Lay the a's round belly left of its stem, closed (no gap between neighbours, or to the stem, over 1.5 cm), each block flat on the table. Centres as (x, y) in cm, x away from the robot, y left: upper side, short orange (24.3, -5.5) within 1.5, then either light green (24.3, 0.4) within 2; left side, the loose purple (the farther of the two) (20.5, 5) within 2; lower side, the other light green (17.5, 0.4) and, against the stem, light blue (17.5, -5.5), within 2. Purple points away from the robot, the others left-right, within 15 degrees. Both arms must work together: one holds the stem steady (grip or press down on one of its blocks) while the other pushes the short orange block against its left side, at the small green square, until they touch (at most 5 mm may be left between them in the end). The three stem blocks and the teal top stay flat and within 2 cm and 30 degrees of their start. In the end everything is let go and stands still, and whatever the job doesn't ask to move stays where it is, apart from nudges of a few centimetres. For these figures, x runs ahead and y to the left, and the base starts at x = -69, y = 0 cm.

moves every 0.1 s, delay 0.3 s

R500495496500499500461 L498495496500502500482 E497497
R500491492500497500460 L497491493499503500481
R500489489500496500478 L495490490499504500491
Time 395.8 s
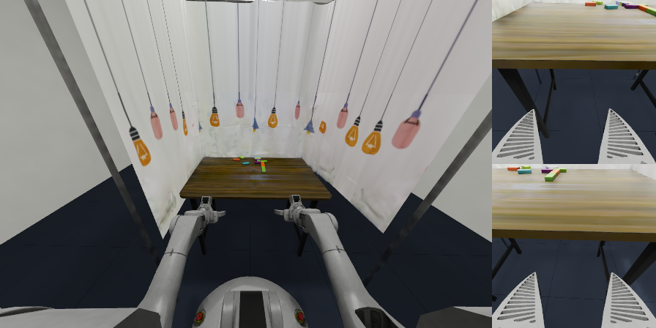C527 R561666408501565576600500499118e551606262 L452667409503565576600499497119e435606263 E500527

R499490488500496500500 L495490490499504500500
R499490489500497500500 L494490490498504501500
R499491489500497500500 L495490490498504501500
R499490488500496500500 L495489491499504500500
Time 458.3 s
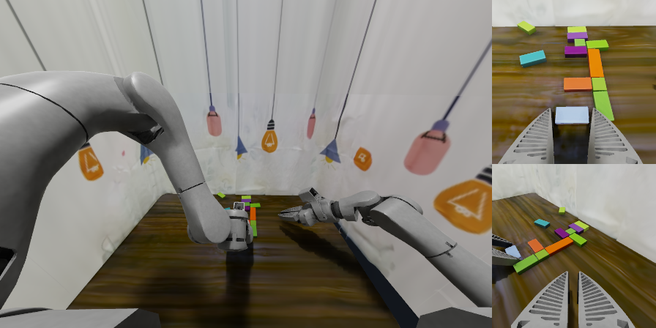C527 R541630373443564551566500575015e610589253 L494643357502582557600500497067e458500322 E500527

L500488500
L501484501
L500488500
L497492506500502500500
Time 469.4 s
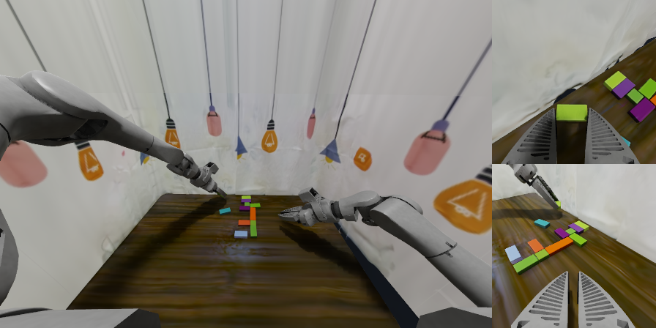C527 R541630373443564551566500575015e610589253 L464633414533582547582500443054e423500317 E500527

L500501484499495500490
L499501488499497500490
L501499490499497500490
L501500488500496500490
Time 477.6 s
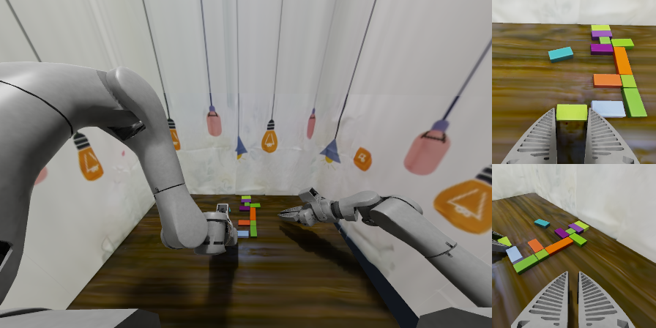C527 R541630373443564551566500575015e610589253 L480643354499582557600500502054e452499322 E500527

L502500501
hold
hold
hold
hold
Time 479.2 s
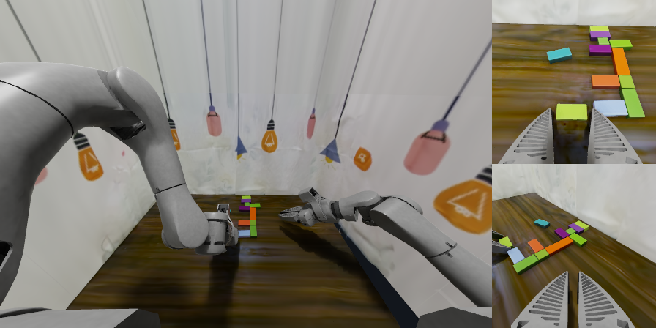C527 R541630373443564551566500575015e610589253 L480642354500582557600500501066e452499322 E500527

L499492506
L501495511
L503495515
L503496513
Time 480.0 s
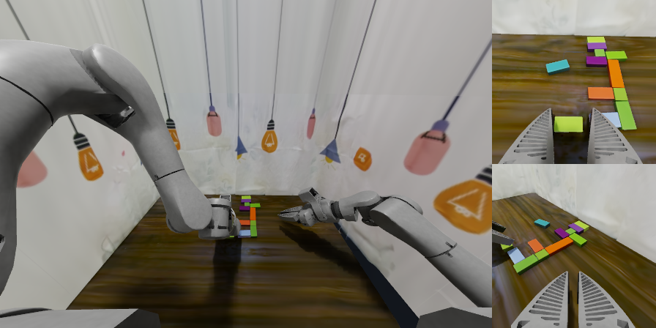C527 R541630373443564551566500575015e610589253 L482636360499582557600500502066e449492319 E500527

L504500514e492503501
L504500514500499500500e491505502
L502501513
L503502514
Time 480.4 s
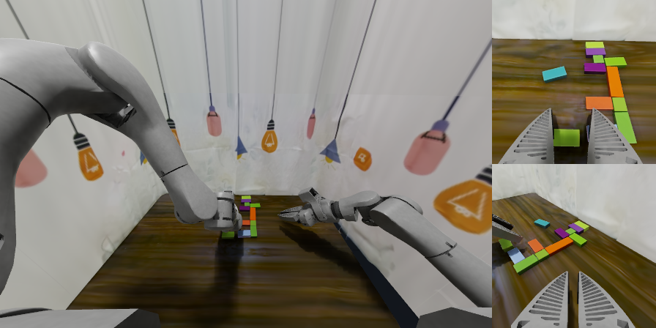C527 R541630373443564551566500575015e610589253 L484635366500582557600500501066e448492319 E500527

L503501514
L504501513
L504501513
L504502514
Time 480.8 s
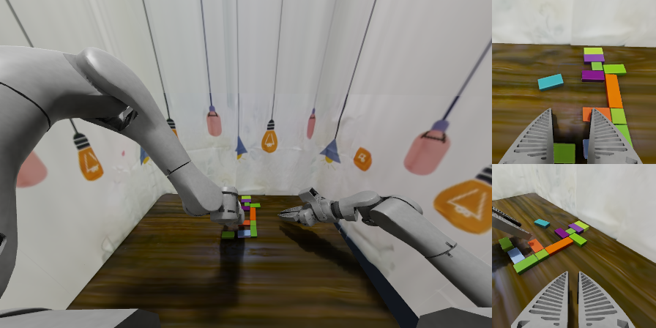C527 R541630373443564551566500575015e610589253 L486635372499582558600500503066e446493319 E500527

L504501514e494506502
L505501513e494506502
L502502513
L502502513
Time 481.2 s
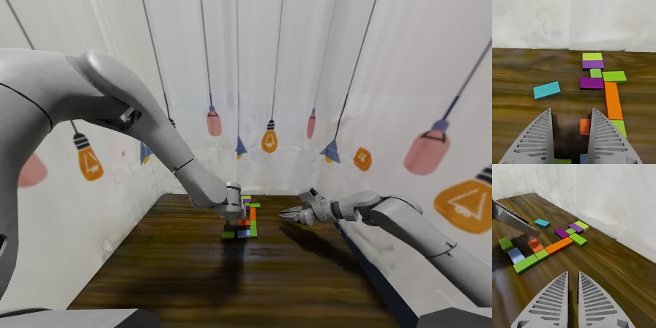C527 R541630373443564551566500575015e610589253 L488635378499582558600499502066e446493320 E500527

L503501513499499501500
L505501513
L504501514e498506502
L503502513e496507503
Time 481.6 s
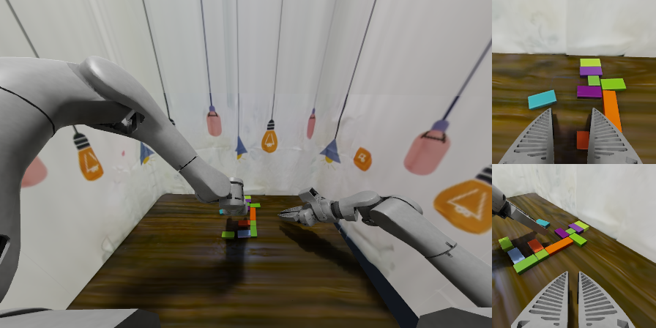C527 R541630373443564551566500575015e610589253 L489635383498582557600500503066e445495320 E500527

L502502513
L502502514
L503501514
L504501513
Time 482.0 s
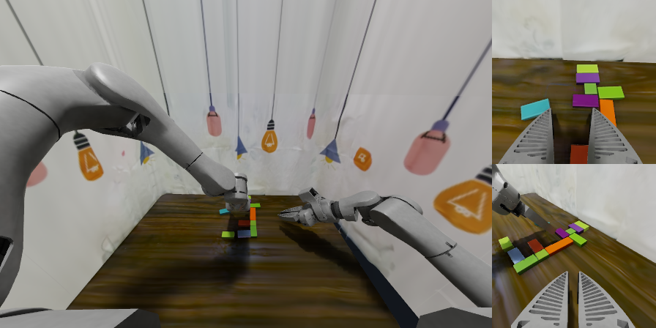C527 R541630373443564551566500575015e610589253 L491635389498582557600500503066e446497321 E500527

L505501513
L505502513e499508503
L505502512e498509503
L501503512500499500500
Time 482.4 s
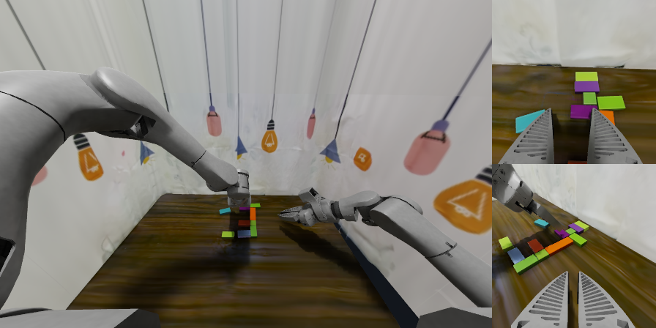C527 R541630373443564551566500575015e610589253 L492635395498582557600500504066e447499322 E500527

L502502513
L504501514
L504501513
L505501513
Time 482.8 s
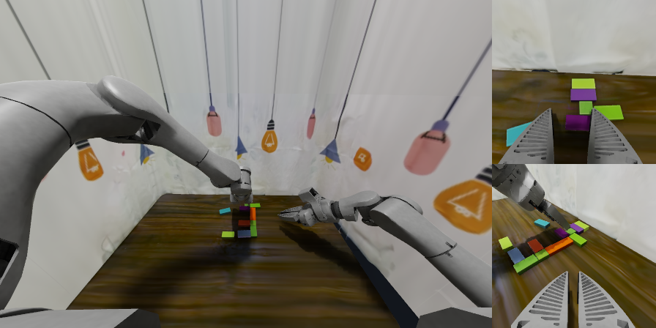C527 R541630373443564551566500575015e610589253 L494635400498582558600500504066e447501323 E500527

L505501513
L505502512e501509503
L504502511e500510503
L499503507
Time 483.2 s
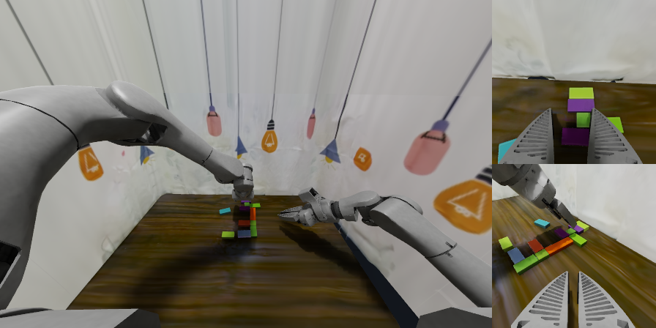C527 R541630373443564551566500575015e610589253 L496635406498582558600500504066e449503323 E500527

L499503507
L502502508
L503502508
L503502507
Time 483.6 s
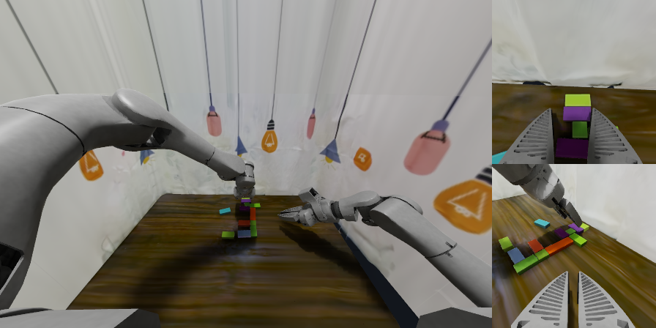C527 R541630373443564551566500575015e610589253 L497636410498582557600500505066e450506324 E500527

L503502506499500500500
L503502505
L503502504e500507501
L502503503e499507502
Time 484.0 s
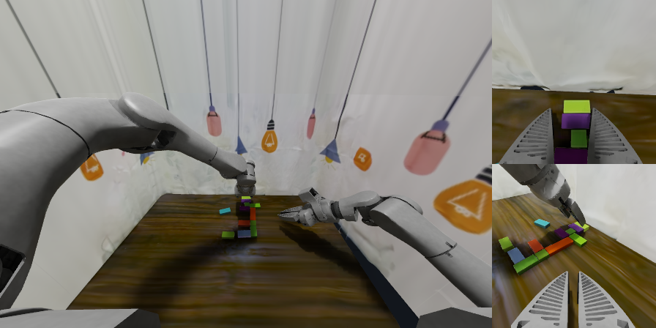C527 R541630373443564551566500575015e610589253 L498636414497582558600500505066e452507324 E500527

L498503503
L498502504
L500501505
L501502504
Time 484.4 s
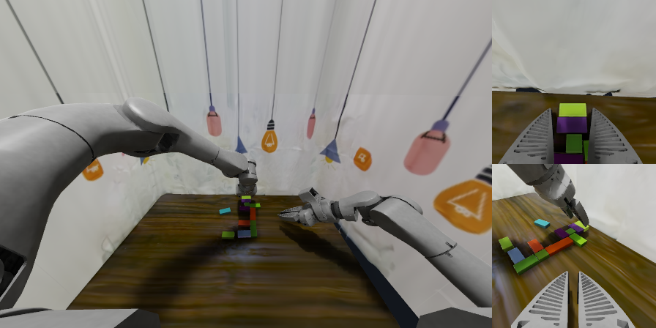C527 R541630373443564551566500575015e610589253 L499637415498582557600499505066e453509324 E500527

L502501504
L503501503
L502501503
L502502503
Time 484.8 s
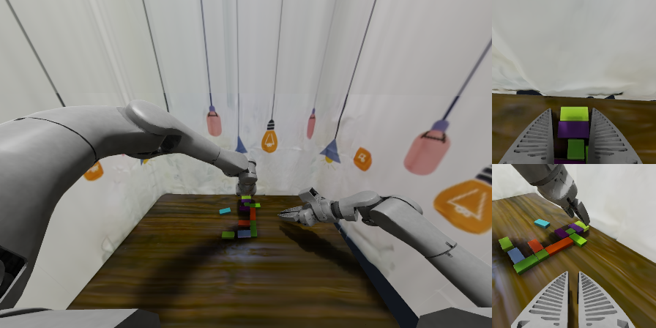C527 R541630373443564551566500575015e610589253 L499637417497582557600500505066e453510325 E500527

L502502504
L502502503
L502501500
L501501499
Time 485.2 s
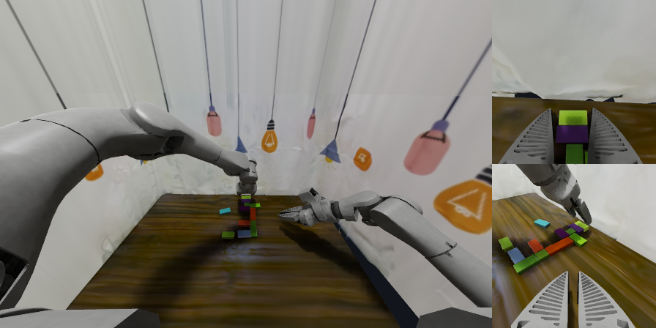C527 R541630373443564551566500575015e610589253 L500637419497582557600500505066e454511325 E500527

hold
hold
L501501498
hold
L501503499
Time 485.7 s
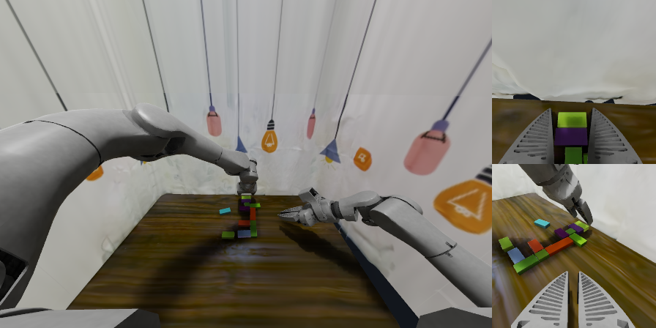C527 R541630373443564551566500575015e610589253 L500637420497582557600500505066e455511325 E500527

L501504499
L500505500
L500505501
L499505501
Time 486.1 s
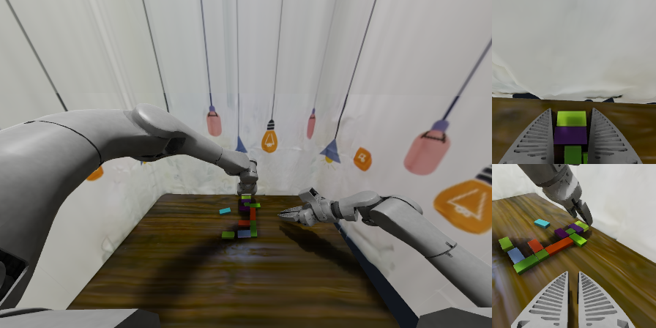C527 R541630373443564551566500575015e610589253 L500638419498582557600500504066e455512325 E500527

L499505500
L498504501
L499504502
L499504503
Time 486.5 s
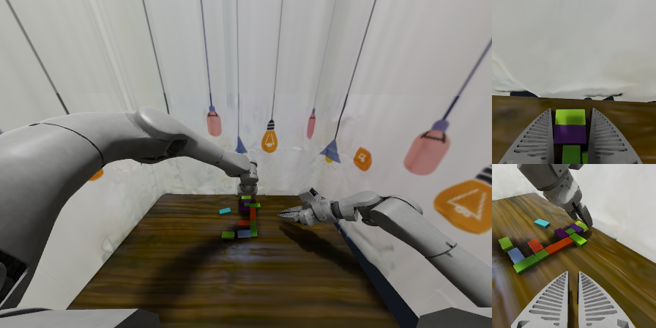C527 R541630373443564551566500575015e610589253 L501640419498583556600500504066e456513325 E500527

L499504502e498508501
L498504502e497507501
L496503501
L495501502
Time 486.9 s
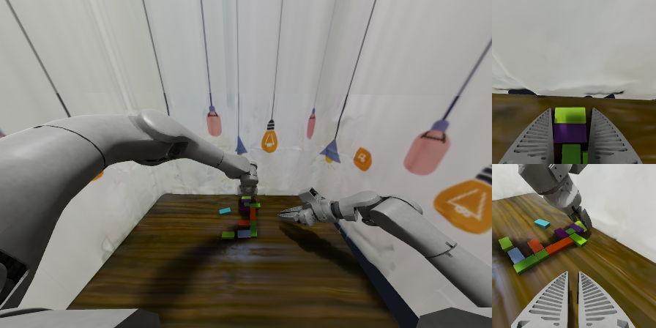C527 R541630373443564551566500575015e610589253 L502642419498582557600499504066e456514325 E500527

L496499503
L496499503
L496499502
L497499502
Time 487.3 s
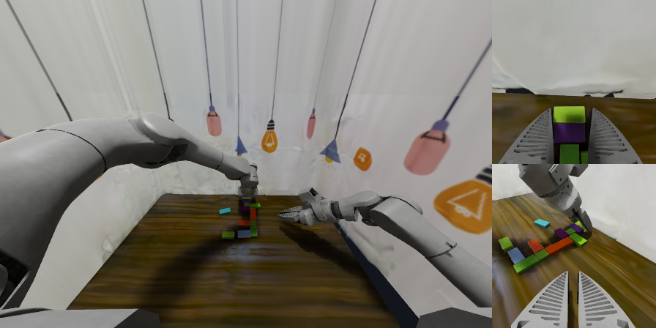C527 R541630373443564551566500575015e610589253 L501643419498583556600499504066e456516325 E500527

L497500501
L498500501
hold
hold
hold
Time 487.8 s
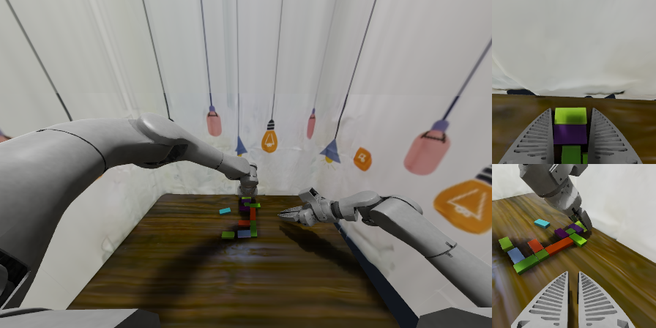C527 R541630373443564551566500575015e610589253 L501643419498582557600500504066e456516325 E500527

L499500500500499500481
L500500500500499500481
L501500500500500500491
L501500500500500500493
L501500500500500500493
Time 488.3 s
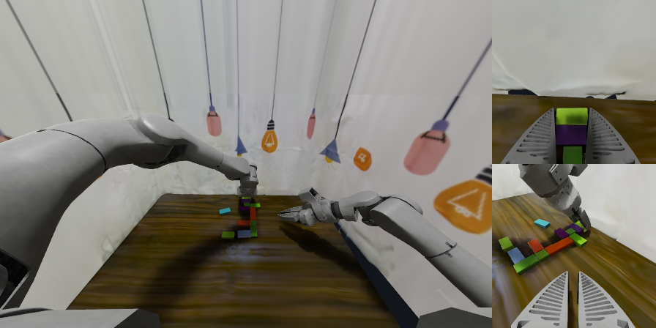C527 R541630373443564551566500575015e610589253 L500643419497582557600500505055e456516325 E500527

L501500499500500500493
L501494499
L501488500
L500483501
L499485500
L497488496
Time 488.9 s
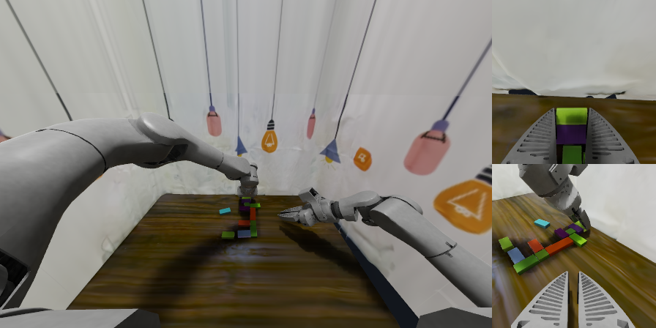C527 R541630373443564551566500575015e610589253 L501641419497582557600500505055e455515325 E500527

L495490491
L494489490
L493488491
L493490492
